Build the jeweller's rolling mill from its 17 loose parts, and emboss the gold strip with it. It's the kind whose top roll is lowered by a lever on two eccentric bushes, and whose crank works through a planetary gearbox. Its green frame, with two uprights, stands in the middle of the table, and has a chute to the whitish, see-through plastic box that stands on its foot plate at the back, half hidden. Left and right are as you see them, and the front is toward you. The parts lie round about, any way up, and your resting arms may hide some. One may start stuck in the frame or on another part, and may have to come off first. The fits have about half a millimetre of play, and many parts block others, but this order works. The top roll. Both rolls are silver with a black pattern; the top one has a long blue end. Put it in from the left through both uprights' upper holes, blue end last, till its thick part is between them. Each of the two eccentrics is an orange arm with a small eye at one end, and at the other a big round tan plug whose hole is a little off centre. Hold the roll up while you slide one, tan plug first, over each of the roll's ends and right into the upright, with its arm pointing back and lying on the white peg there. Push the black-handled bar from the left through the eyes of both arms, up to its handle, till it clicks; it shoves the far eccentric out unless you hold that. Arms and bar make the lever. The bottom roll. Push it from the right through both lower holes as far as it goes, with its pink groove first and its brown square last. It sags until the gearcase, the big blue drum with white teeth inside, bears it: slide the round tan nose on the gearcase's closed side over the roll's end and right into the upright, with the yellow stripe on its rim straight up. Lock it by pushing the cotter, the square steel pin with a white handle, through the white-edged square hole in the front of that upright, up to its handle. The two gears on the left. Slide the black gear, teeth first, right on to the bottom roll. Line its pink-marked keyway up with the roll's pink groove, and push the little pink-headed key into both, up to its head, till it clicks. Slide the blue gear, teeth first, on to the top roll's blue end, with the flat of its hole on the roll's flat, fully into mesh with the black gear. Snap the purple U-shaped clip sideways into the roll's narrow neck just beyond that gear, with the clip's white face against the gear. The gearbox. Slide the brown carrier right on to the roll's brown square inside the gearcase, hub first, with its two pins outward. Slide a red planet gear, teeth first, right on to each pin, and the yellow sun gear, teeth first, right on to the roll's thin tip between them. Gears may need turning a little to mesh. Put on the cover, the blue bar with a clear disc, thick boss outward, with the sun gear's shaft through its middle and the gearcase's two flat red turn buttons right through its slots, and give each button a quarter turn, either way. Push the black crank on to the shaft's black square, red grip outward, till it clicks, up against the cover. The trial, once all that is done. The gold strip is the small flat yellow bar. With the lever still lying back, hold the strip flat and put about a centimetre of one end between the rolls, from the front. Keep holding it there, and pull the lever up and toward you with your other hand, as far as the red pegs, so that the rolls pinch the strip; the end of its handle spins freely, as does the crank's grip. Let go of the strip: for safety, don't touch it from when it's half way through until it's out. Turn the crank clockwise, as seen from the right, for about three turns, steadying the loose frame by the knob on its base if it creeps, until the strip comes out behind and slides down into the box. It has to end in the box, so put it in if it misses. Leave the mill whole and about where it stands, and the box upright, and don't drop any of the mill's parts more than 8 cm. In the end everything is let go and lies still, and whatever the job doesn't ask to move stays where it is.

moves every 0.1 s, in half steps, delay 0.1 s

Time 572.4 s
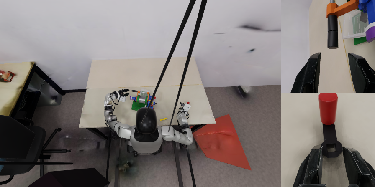C562 R600776359548556568581502441024e580736285 L472739385582533547492588453033e439731322

R425498501500468500490
R431498500500472500490
R429498502500472500490
R423500501500470498490
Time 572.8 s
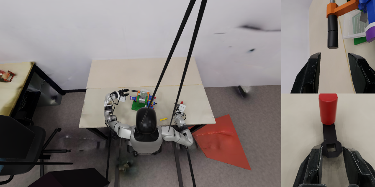C562 R587776360535556575590503456024e580736283 L472739385582533547492588453033e439731322

R429502498498472500490
R427502498498472500490
R428502496498472500490
R431500498500472500490
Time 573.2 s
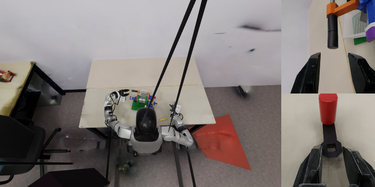C562 R576777359522557579596502472024e580736282 L472739385582533547492588453033e439731322

R453498500500482500490
R462500500500484500490
R464500498500486500490
R462500498500486502490
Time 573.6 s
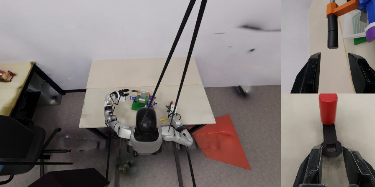C562 R567777359512557581599502484024e580737283 L472739385582533547492588453033e439731322

R468500499500488502490
R472500499500490502490
R476500500500492500490
R476498500502492500490
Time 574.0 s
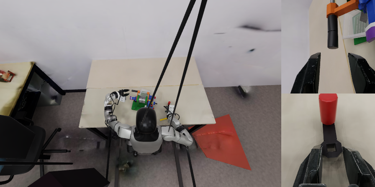C562 R563777359507557582599502490024e580737283 L472739385582533547492588453033e439731322

R476500498500492502490
R478500498500492502490
R482498499500494502490
R488498500
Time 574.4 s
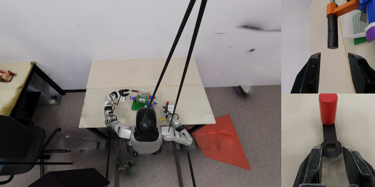C562 R560777359504557582600502494024e579738284 L472739385582533547492588453033e439731322

R492498499
R494498499
R494498499
R494498499
R496500499
R496500499
R496498499
R496498499
R496500499
R496500499
R496498499
R496498499
R496498499
R496498499
R496498499
hold
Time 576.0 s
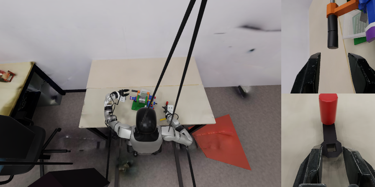C562 R559777359503557582600502495024e579738284 L472739385582533547492588453033e439731322

hold
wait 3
R500508500
R500514500
R502512500
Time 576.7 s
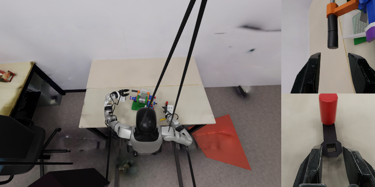C562 R559777359502557582600503495024e579738284 L472739385582533547492588453033e439731322

R504512501
R502512500
R502516500
R502518500
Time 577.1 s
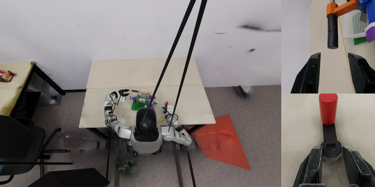C562 R559780359502557582600504495024e578739284 L472739385582533547492588453033e439731322

R502512500
R502506500
R500506498
R500504498
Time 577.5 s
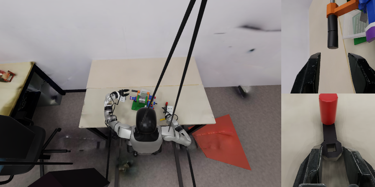C562 R559781359502557582600504495024e578740284 L472739385582533547492588453033e439731322

R500504498
R500506498
R500506498
R500504498
R500504498
R500504498
R500504498
R502504498
R500504498
R500504498
R500504498
R500504498
R500504498
R500504498
R500504498
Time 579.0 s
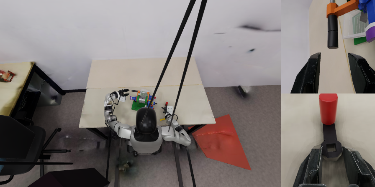C562 R559781360502556583600503495024e578740284 L472739385582533547492588453033e439731322

R500500500
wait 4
R500498500502500500490
R502494502
R502494502504500501526
R502496502502500500526
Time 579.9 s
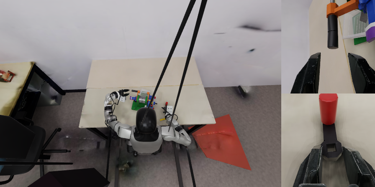C562 R559781360502557582600503495026e578740284 L472739385582533547492588453033e439731322

R501494504504502501521
R503494505
R503494505
R503494505
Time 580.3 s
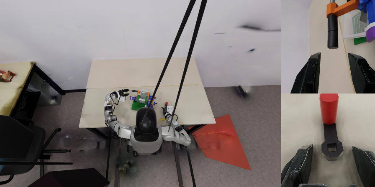C562 R558781359502557582600503495048e578739283 L472739385582533547492588453033e439731322

R501494504
R502484486
R501472470
R499462459
R496454465
R491442484513486494500
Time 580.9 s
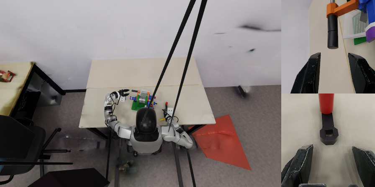C562 R559779353503558581600502495048e579736279 L472739385582533547492588453033e439731322

R485430504518472487500
R481422515523464482500
R479422515524464480500
R480426513524464480500
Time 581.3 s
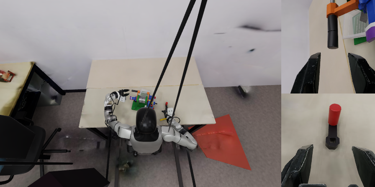C562 R557768352493552585599492513048e584727277 L472739385582533547492588453033e439731322

R480428511524462480500
R480428511526462480490
R482428513528462480490
R482428513530462481494
